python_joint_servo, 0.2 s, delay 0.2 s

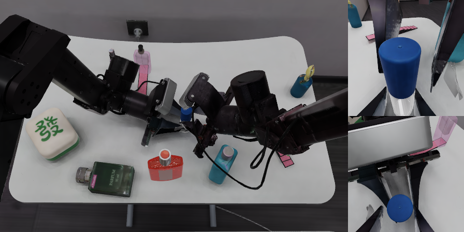R joints 32 106 35 29 -23 -20, 306 -44 75, 37 68 -63, 87 -49 -2, 37. L joints -26 141 69 19 68 54, 317 -37 29, -22 -93 -29, -97 23 0, 31. Camera -5 -5 691, 45 -1 -89, 0 -100 1
right.servo_j([0.552, 1.852, 0.607, 0.508, -0.395, -0.347])
right.gripper.move(0.037)
left.servo_j([-0.454, 2.467, 1.212, 0.329, 1.183, 0.937])
left.gripper.move(0.031)

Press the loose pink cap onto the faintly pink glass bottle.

right.servo_j([0.470, 1.687, 0.724, 0.083, -0.436, -0.454])
right.gripper.move(0.043)
left.servo_j([-0.436, 2.458, 1.206, 0.303, 1.230, 0.965])
left.gripper.move(0.049)
